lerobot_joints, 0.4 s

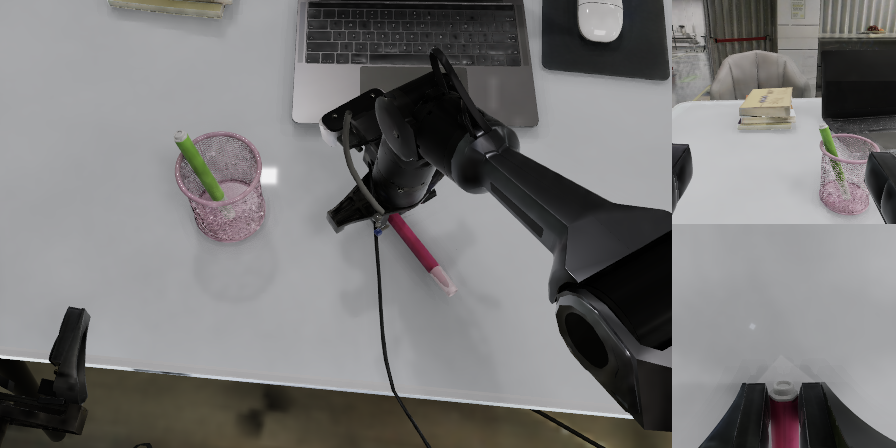R joints 33 128 -99 0 54 0, 390 -28 14, 9 7 -99, 59 -80 0, 14. L joints -7 3 0 -3 4 3, 180 271 197, 100 -9 2, -9 -99 -6, 89. Camera 8 4 733, 45 3 -89, 7 -100 0
{"right_j1.pos": 32.8, "right_j2.pos": 128.3, "right_j3.pos": -99.4, "right_j4.pos": 0.3, "right_j5.pos": 53.7, "right_j6.pos": 0.0, "right_grip.pos": 15, "left_j1.pos": -7.5, "left_j2.pos": 2.6, "left_j3.pos": 0.0, "left_j4.pos": -3.5, "left_j5.pos": 4.5, "left_j6.pos": 2.8, "left_grip.pos": 100}

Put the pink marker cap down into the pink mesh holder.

{"right_j1.pos": 33.2, "right_j2.pos": 115.7, "right_j3.pos": -88.0, "right_j4.pos": 0.1, "right_j5.pos": 42.2, "right_j6.pos": 0.2, "right_grip.pos": 0, "left_j1.pos": -7.5, "left_j2.pos": 2.6, "left_j3.pos": 0.0, "left_j4.pos": -3.5, "left_j5.pos": 4.5, "left_j6.pos": 2.8, "left_grip.pos": 100}
